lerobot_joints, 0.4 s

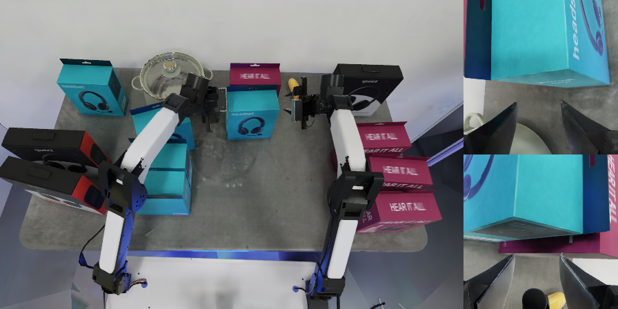R joints 1 129 122 -44 -34 -97, 577 -206 177, 50 56 -66, 75 9 65, 41. L joints -24 131 127 -42 9 66, 550 31 180, 53 -43 -73, -83 -9 -55, 40. Camera -9 -2 945, 44 -2 -90, 3 -100 4
{"right_j1.pos": 0.7, "right_j2.pos": 129.0, "right_j3.pos": 122.5, "right_j4.pos": -44.0, "right_j5.pos": -33.8, "right_j6.pos": -96.6, "right_grip.pos": 46, "left_j1.pos": -23.9, "left_j2.pos": 131.1, "left_j3.pos": 126.7, "left_j4.pos": -42.0, "left_j5.pos": 9.3, "left_j6.pos": 65.6, "left_grip.pos": 46}

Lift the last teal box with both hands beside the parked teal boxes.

{"right_j1.pos": 1.5, "right_j2.pos": 128.4, "right_j3.pos": 121.5, "right_j4.pos": -43.1, "right_j5.pos": -33.2, "right_j6.pos": -95.4, "right_grip.pos": 45, "left_j1.pos": -24.5, "left_j2.pos": 132.5, "left_j3.pos": 129.0, "left_j4.pos": -43.2, "left_j5.pos": 8.9, "left_j6.pos": 65.2, "left_grip.pos": 45}
